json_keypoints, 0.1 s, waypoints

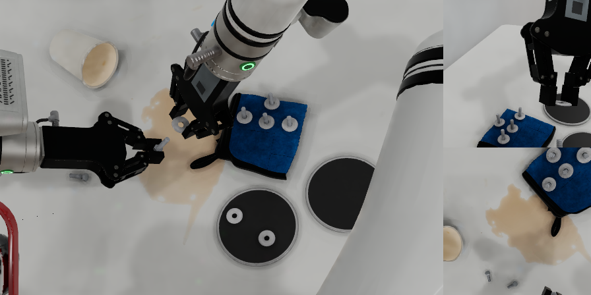R 357 -53 174, -1 48 -88, -81 -52 -27, 20. L 346 -1 117, 19 -81 -56, -97 -23 0, 10. Camera -16 -213 871, 43 15 -89, 3 -99 -15
{"right": {"points": [358.3, -110.0, 279.4, 372.8, -42.4, 179.3, 340.5, -63.4, 168.4]}, "left": {"points": [323.1, 95.3, 184.4, 331.3, -4.8, 117.0, 360.6, 2.1, 117.0]}}

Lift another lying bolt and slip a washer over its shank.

{"right": {"points": [357.6, -101.1, 272.9, 369.5, -34.8, 172.2, 341.8, -52.9, 162.9]}, "left": {"points": [323.8, 96.0, 184.4, 337.1, -3.1, 117.3, 356.5, 1.6, 117.2]}}
